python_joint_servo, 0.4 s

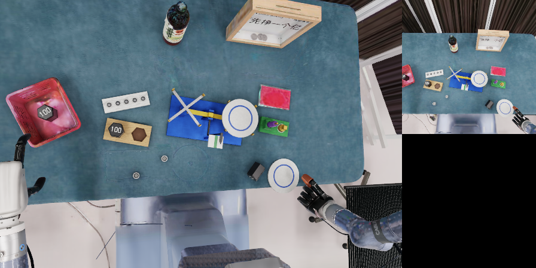R joints 75 -70 -43 -127 -15 39 -234, 235 -333 57, 91 20 -36, -24 -47 -85, 43, tips -15 92 128, -26 133 140, -29 76 89, -43 78 74, -58 79 61. L joints -3 -62 -4 -92 81 85 1, 330 454 198, 48 -39 -79, 87 10 48, 104, tips 11 65 141, 23 160 143, 23 80 76, 40 82 68, 57 81 60. Camera 350 246 894, 5 -25 -97, -3 -97 25
right.servo_j([1.307, -1.228, -0.747, -2.214, -0.270, 0.684, -4.085])
right.gripper.move(0.043)
right.move_thumb(-0.015, 0.092, 0.128)
right.move_index(-0.026, 0.133, 0.140)
right.move_middle(-0.029, 0.076, 0.089)
right.move_ring(-0.043, 0.078, 0.074)
right.move_little(-0.058, 0.079, 0.061)
left.servo_j([-0.044, -1.081, -0.061, -1.607, 1.409, 1.477, 0.013])
left.gripper.move(0.104)
left.move_thumb(0.011, 0.065, 0.141)
left.move_index(0.023, 0.160, 0.143)
left.move_middle(0.023, 0.080, 0.076)
left.move_ring(0.040, 0.082, 0.068)
left.move_little(0.057, 0.081, 0.060)

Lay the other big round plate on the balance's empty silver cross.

right.servo_j([0.760, -1.240, -0.687, -2.197, -0.680, 0.988, -4.046])
right.gripper.move(0.028)
right.move_thumb(-0.014, 0.095, 0.124)
right.move_index(-0.027, 0.128, 0.139)
